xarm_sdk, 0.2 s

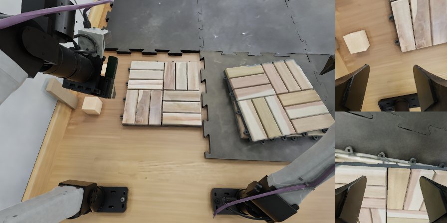R 365 -550 115, 9 -23 -97, -97 -22 -4, 87. L 287 199 181, 41 -10 -91, -25 -97 -1, 71. Camera 58 3 560, 40 1 -92, 1 -100 -1
right.set_servo_cartesian([365.5, -550.3, 115.2, -177.9, -13.9, -77.5])
right.set_gripper_position(850)
left.set_servo_cartesian([287.4, 198.8, 181.1, -179.6, -25.1, -14.9])
left.set_gripper_position(696)

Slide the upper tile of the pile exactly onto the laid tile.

right.set_servo_cartesian([360.9, -556.7, 100.4, -179.7, -12.6, -79.1])
left.set_gripper_position(703)
